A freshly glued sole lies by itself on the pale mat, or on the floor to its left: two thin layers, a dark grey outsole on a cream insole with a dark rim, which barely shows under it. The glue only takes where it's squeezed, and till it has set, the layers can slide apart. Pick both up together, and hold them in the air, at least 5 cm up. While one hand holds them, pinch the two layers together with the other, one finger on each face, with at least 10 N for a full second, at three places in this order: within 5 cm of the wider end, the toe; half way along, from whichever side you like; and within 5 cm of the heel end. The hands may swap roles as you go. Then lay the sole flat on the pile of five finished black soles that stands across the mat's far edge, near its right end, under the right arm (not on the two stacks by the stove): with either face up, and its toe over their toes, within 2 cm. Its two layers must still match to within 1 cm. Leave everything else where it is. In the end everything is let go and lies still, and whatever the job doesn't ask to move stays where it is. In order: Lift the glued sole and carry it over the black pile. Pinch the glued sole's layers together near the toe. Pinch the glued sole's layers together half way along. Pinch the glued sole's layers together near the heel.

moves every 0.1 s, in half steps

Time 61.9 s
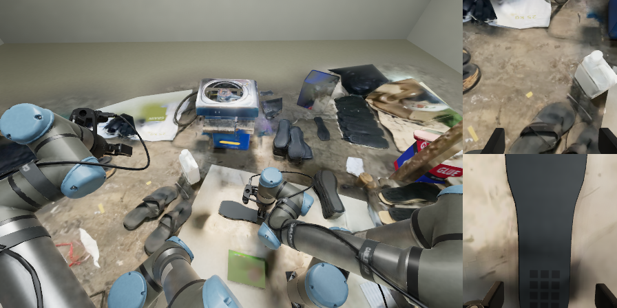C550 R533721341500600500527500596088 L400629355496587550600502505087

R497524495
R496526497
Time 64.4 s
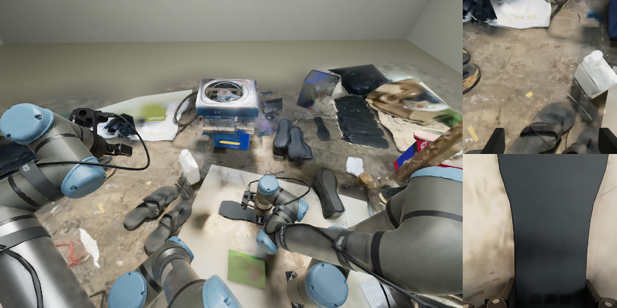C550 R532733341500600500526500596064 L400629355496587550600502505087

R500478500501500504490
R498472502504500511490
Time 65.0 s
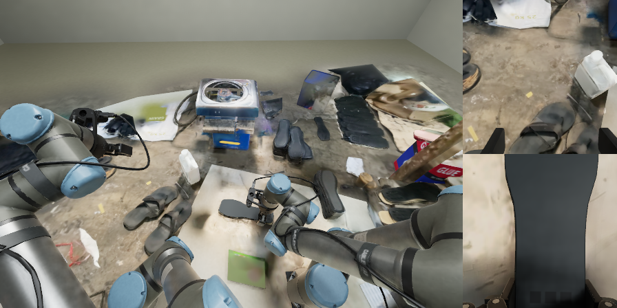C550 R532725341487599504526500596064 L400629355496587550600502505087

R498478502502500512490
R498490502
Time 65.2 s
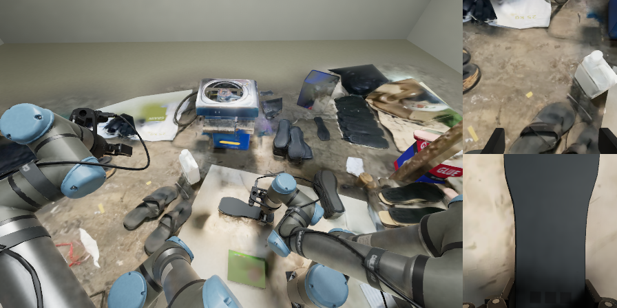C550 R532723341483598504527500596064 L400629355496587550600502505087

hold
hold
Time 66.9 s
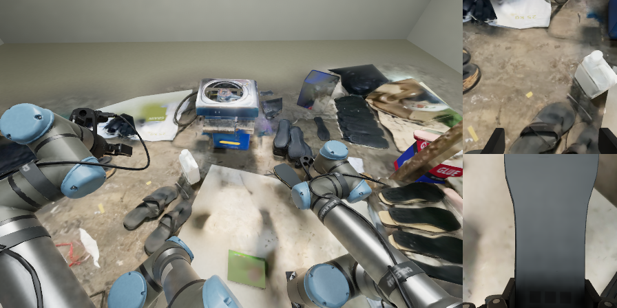C550 R582695353498600502594501535064 L400629355496587550600502505087

R617430468493558495490
R573454475494538497490
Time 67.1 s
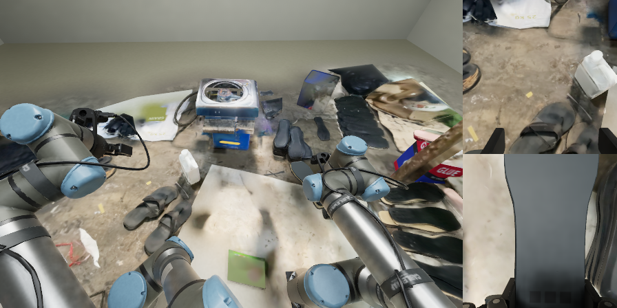C550 R592689350500600500598500518064 L400629355496587550600502505087

R533480487498516498490
R509496497
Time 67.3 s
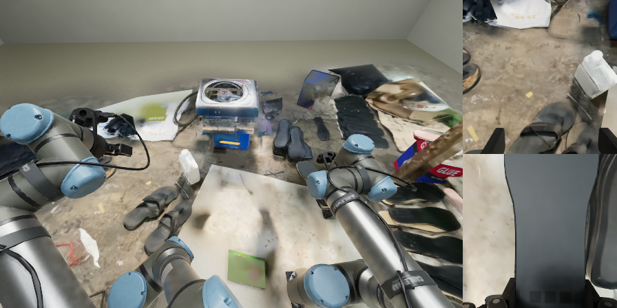C550 R594687349500600500599500514064 L400629355496587550600502505087

hold
hold
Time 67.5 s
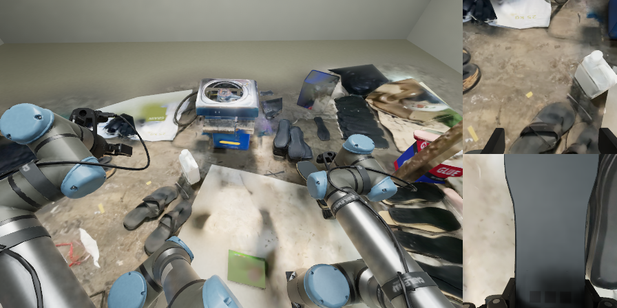C550 R594687349500600500599500514063 L400629355496587550600502505087

hold
L506502503500502498500
L522508516499508492500
L549518532499518484500
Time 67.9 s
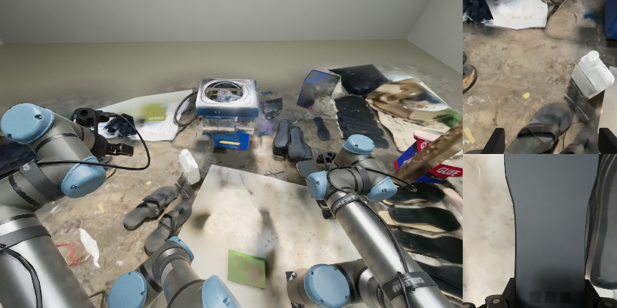C550 R594687349500600500599500514063 L402630357500587550600499502087

L579526547496530473500
L608530558496538463500
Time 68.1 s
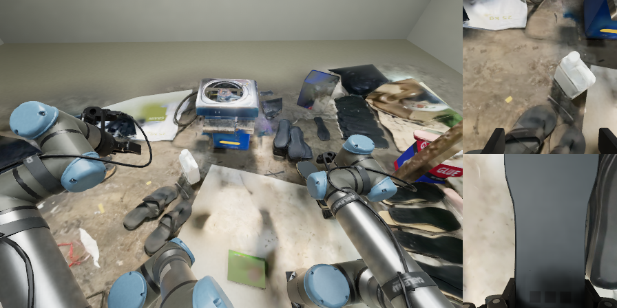C550 R594687349500600500599500514063 L410632361512587548599491492087

L633530564495544455500
L657528566495546446500
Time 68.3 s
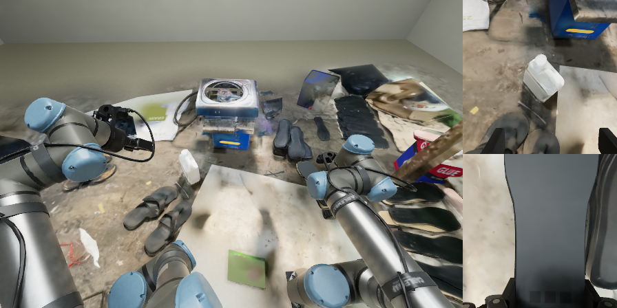C550 R594687349500600500599500514063 L422635367531584544595476479087

L678522561494548440500
L695516558491548434500
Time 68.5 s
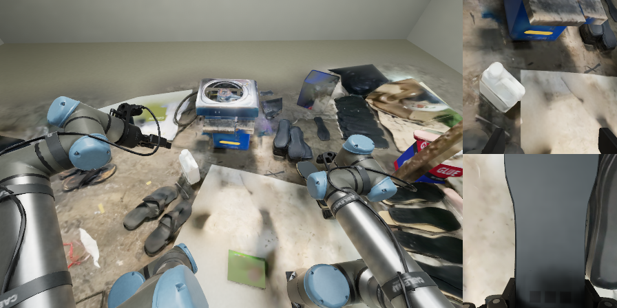C550 R594687349500600500599500514063 L438637372553577536584458466087

L706508552489546429500
L711502547484542426500
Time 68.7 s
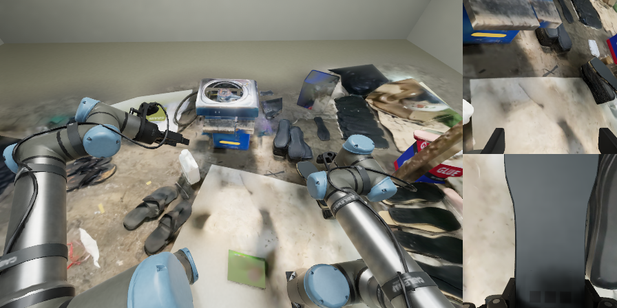C550 R594687349500600500599500514063 L457637377573564524567439457087

L714498543480536426500
L712500543475530427500
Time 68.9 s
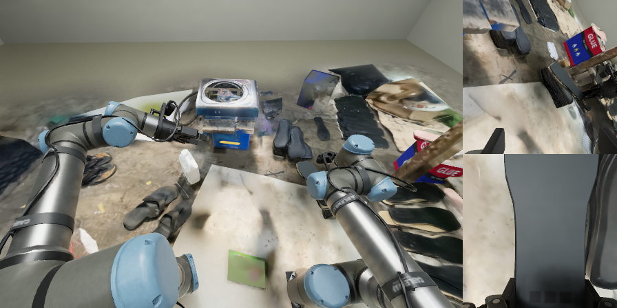C550 R594687349500600500599500514063 L476637381588546511546423456087

L710508542471522430500
L704520543466514436500
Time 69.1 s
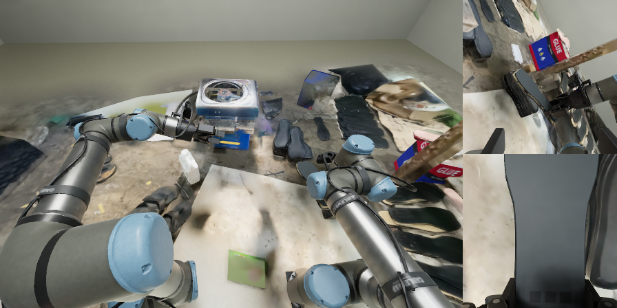C550 R594687349500600500599500514063 L495638385596526501525411461087

L699536545463508443500
L694556544459500453500
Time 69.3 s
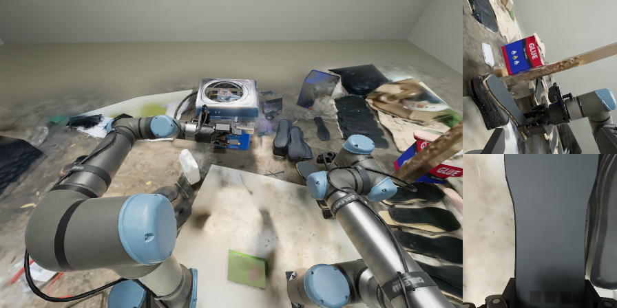C550 R594687349500600500599500514063 L513641389600509497508404472087

L688580539457494463500
L682602530457490475500
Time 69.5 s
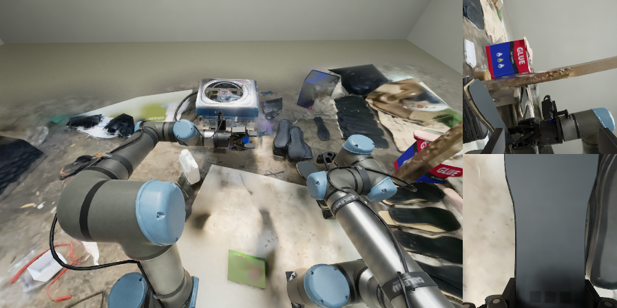C550 R594687349500600500599500514063 L530649392600498499497401485087

L673620522460488483500
L660634512463488492500
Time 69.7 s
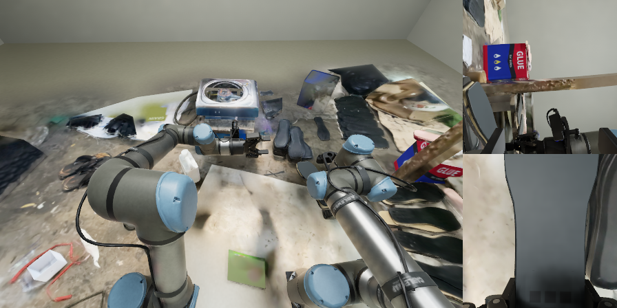C550 R594687349500600500599500514063 L545659394600493503493400497087

L644642497464488498500
L626640488469488503500
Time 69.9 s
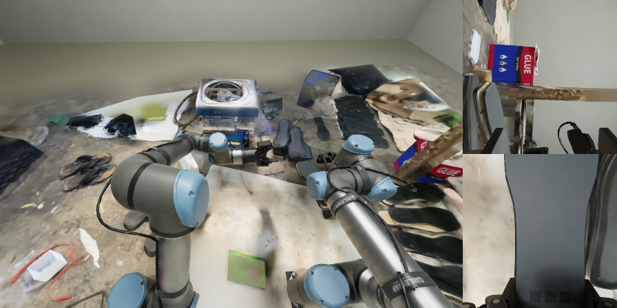C550 R594687349500600500599500514063 L558672393599493508493401508087

L604630483474490508500
L582612479480492509500
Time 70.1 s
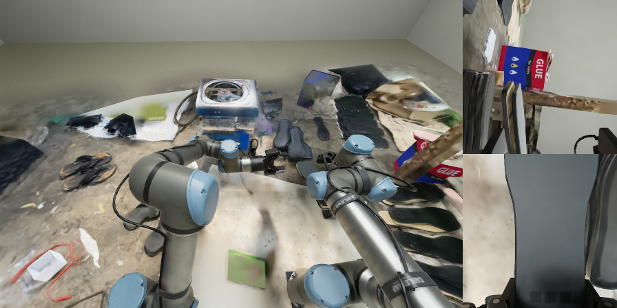C550 R594687349500600500599500514063 L567683392599496511495401515087

L558586481487494508500
L535554485493496505500
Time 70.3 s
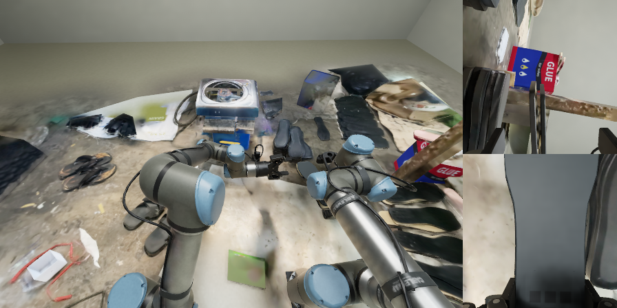C550 R594687349500600500599500514063 L572690390599499513497402519087

L515524494
L504508499
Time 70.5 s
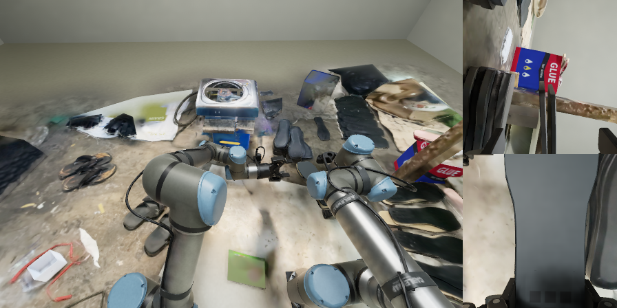C550 R594687349500600500599500514063 L573692390599500514497402520087

hold
hold
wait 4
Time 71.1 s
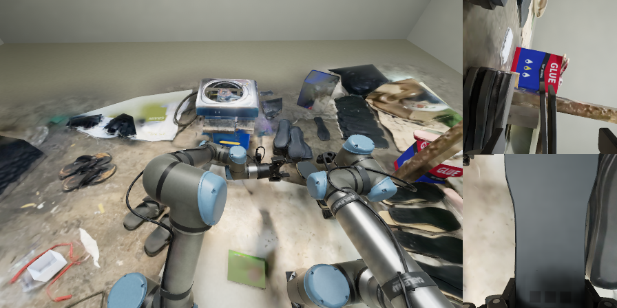C550 R594687349500600500599500514063 L573692390599500514497402520087

R488500498 L512502502498500500460
R476500496 L524504502498500500460
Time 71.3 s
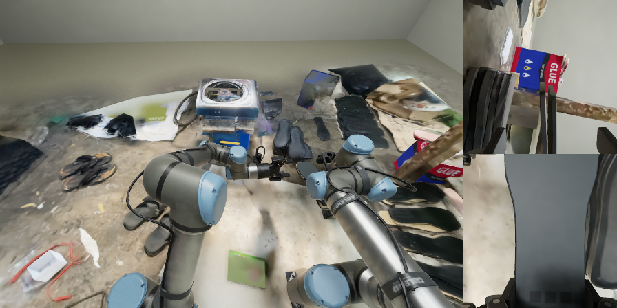C550 R593687349500600500599500514063 L574693390599500514497402520077

R468500495 L532504503498500500462
R472500496 L528504503498500500471
